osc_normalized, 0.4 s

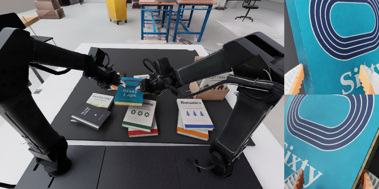R 345 -6 106, 40 64 -66, 35 -77 -53, 52. L 363 109 116, 32 -57 -76, -20 -82 53, 51. Camera -132 -9 539, 72 0 -70, 0 -100 0

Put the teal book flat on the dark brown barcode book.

[0.246, 0.172, -0.013, -0.013, 0.008, -0.005, -0.16, 0.260, 0.155, -0.013, -0.002, 0.017, -0.005, -0.11]
